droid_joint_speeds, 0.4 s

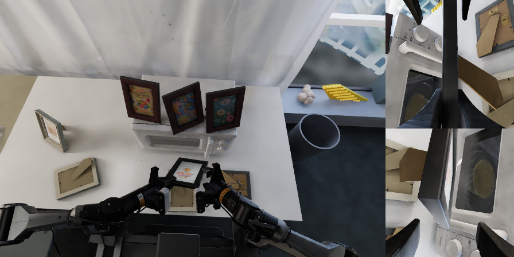R joints 64 53 -44 -25 47 -30, 166 -89 253, 55 44 -71, 75 11 65, 57. L joints -74 55 -34 55 30 -11, 143 34 250, 55 -67 -50, -70 -5 -71, 13. Camera 4 -38 992, 43 1 -90, 7 -100 2

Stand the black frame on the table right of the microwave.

[-0.06, 0.23, 0.20, -0.47, -0.41, 0.50, 0.47, 0.00, 0.00, 0.00, 0.00, 0.00, 0.00, 1.00]
